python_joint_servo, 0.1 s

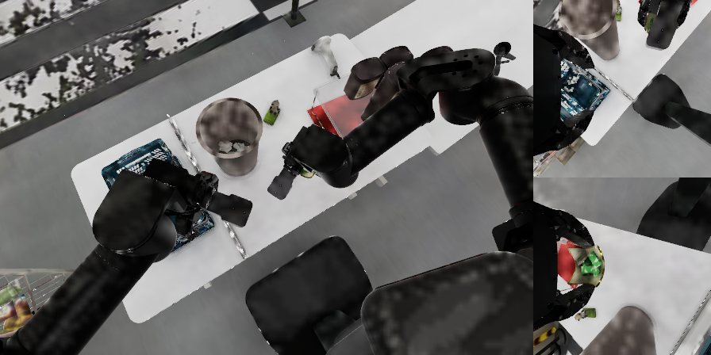R joints 97 -149 -66 -117 7 70 68, 400 -156 139, 10 -24 -97, 93 37 0, 82. L joints -92 54 -97 -120 -5 14 -83, 399 164 276, 0 1 -100, -61 79 1, 96. Camera 208 104 956, 25 -16 -95, -54 -84 0
right.servo_j([1.690, -2.594, -1.156, -2.034, 0.127, 1.224, 1.185])
right.gripper.move(0.082)
left.servo_j([-1.602, 0.949, -1.695, -2.095, -0.081, 0.246, -1.452])
left.gripper.move(0.096)

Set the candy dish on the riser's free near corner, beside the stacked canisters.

right.servo_j([1.635, -2.515, -1.174, -2.057, 0.106, 1.233, 1.224])
right.gripper.move(0.071)
left.gripper.move(0.097)
